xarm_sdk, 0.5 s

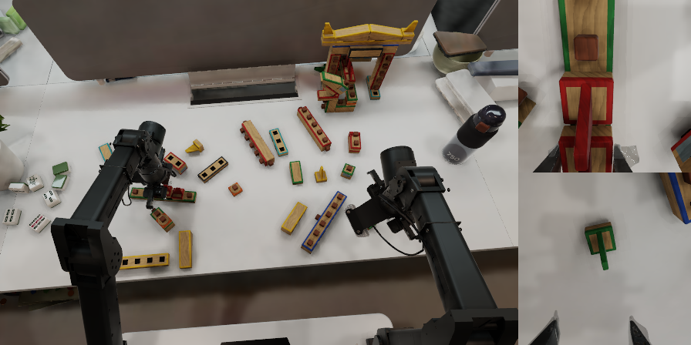R 309 -341 134, 15 -15 -98, 93 34 9, 44. L 443 225 52, -1 0 -100, 99 -15 0, 31. Camera 39 -28 903, 46 -1 -89, -7 -100 -2
right.set_servo_cartesian([308.7, -341.0, 133.8, 174.5, 10.9, 109.1])
right.set_gripper_position(428)
left.set_servo_cartesian([442.7, 225.5, 52.1, -179.7, 0.2, 81.5])
left.set_gripper_position(297)

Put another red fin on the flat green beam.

right.set_servo_cartesian([308.6, -341.0, 133.6, 174.5, 10.9, 109.3])
left.set_servo_cartesian([442.6, 226.0, 41.9, -179.8, 0.2, 81.4])
left.set_gripper_position(188)
